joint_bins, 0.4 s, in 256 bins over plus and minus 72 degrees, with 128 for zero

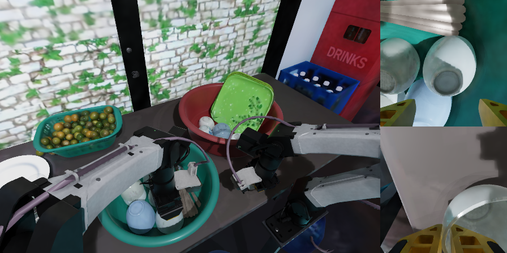R joints 23 59 29 -57 3 -60, 135 -260 45, 7 -1 -100, 99 -13 7, 5. L joints -55 103 82 -69 0 40, 191 41 110, 0 0 -100, -100 7 0, 56. Camera -87 117 651, 65 -36 -67, -48 -88 0

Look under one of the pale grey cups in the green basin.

128 128 128 128 129 128 0 128 129 124 132 128 128 156
